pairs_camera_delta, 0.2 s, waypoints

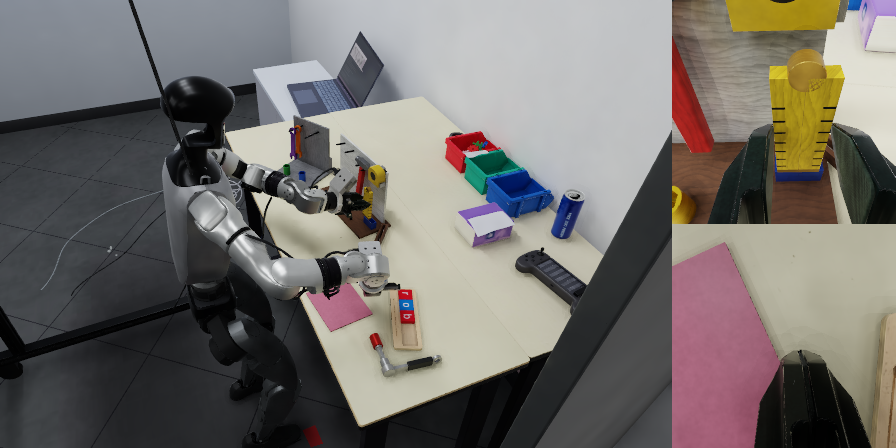R 76 155 1183, -3 38 92, 100 -4 5, 0. L 73 -60 1345, 81 -3 58, 49 56 -66, 30. Camera 913, 0 -77 -64

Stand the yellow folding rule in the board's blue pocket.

R: position x=+0 y=+0 z=+0 rotation rx=+0.0 ry=+0.1 rz=+0.0 | L: position x=+8 y=-1 z=+4 rotation rx=-0.3 ry=+0.5 rz=+0.4 grip=-30
